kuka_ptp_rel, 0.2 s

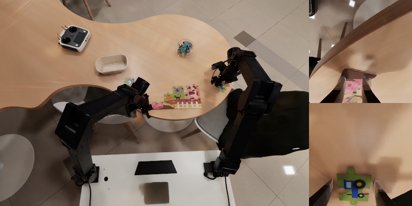R joints -12 130 106 -63 0 -27, 441 -395 16, 0 0 -100, 27 -96 0, 57. L joints -38 112 74 -33 11 -146, 327 22 15, 11 -32 -94, 95 32 0, 23. Camera 11 -4 805, 39 -1 -92, -4 -100 -1

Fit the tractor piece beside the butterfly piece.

R: PTP_REL {A1 -0.17, A2 -0.23, A3 -1.16, A4 0.87, A5 0.00, A6 -0.18}
R: GRIP(57.9)
L: GRIP(22.3)
